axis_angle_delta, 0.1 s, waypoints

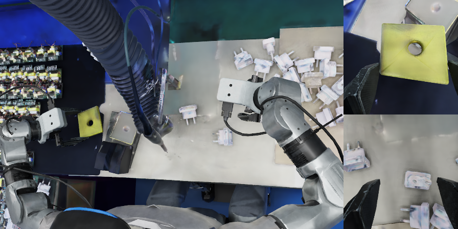R 281 -123 72, 8 48 -87, 99 -17 0, 61. L 223 301 66, 19 -60 -77, -94 -34 3, 69. Camera 153 -200 860, 12 30 -95, 4 -95 -29

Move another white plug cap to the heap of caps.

right position: -7.3 2.6 -2.1; rotation: -0.40 0.10 0.91 11.8; gripper: 6.8
left position: 0.4 -1.3 -0.1; rotation: 0.12 0.13 -0.98 11.5; gripper: 6.5
